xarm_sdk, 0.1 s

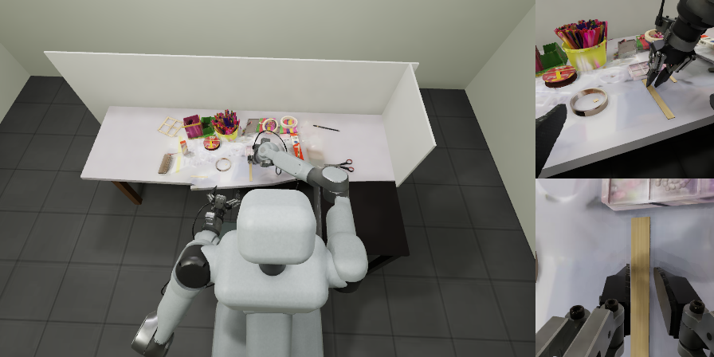R 648 124 15, 31 31 -90, 9 -95 -30, 22. L 417 209 167, 95 -15 -27, -16 -99 -2, 100. Camera -164 10 1328, 48 1 -88, 4 -100 1
right.set_servo_cartesian([647.6, 124.0, 15.2, -161.5, -18.9, -0.9])
right.set_gripper_position(183)
left.set_servo_cartesian([416.7, 209.0, 167.2, -175.3, -74.1, -13.8])
left.set_gripper_position(850)

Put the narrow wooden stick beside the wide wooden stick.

right.set_servo_cartesian([648.7, 125.6, 16.6, -161.4, -19.2, -1.0])
right.set_gripper_position(243)
